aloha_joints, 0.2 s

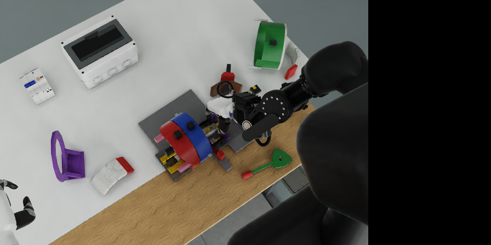R joints 84 -4 -42 77 -13 -33 -31, 411 -91 55, -13 67 -73, 99 7 -11, 22, tips -110 116 151, -124 163 166, -106 114 121, -122 112 104, -143 110 95. L joints -19 80 -31 -99 67 33 -4, 416 408 291, 46 -64 -61, 88 24 42, 25, tips 48 113 187, 51 175 197, 52 125 145, 71 130 131, 93 133 126. Camera 27 244 1173, 36 -22 -91, -52 -85 0
[-0.338, 1.395, -0.536, -1.721, 1.166, 0.578, -0.061, 0.26, 0.048, 0.113, 0.187, 0.051, 0.175, 0.197, 0.052, 0.125, 0.145, 0.071, 0.130, 0.131, 0.093, 0.133, 0.126, 1.463, -0.076, -0.741, 1.339, -0.224, -0.569, -0.540, 0.23, -0.110, 0.116, 0.151, -0.124, 0.163, 0.166, -0.106, 0.114, 0.121, -0.122, 0.112, 0.104, -0.143, 0.110, 0.095]

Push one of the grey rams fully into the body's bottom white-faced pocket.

[-0.338, 1.395, -0.536, -1.721, 1.166, 0.578, -0.061, 0.31, 0.048, 0.114, 0.186, 0.051, 0.175, 0.197, 0.052, 0.125, 0.145, 0.071, 0.130, 0.131, 0.093, 0.133, 0.126, 1.475, -0.023, -0.732, 1.310, -0.213, -0.559, -0.580, 0.00, -0.110, 0.116, 0.151, -0.124, 0.163, 0.166, -0.106, 0.114, 0.121, -0.122, 0.112, 0.104, -0.143, 0.110, 0.095]
